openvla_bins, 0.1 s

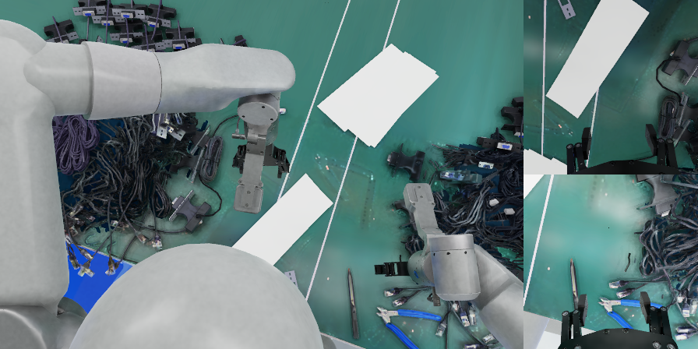R 267 180 911, -1 20 98, 100 -5 2, 63. L -1 -11 920, 0 44 90, -99 -11 6, 67. Camera 1044, 0 -36 -93

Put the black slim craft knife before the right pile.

131 125 125 128 128 128 254 128 128 128 128 128 128 245
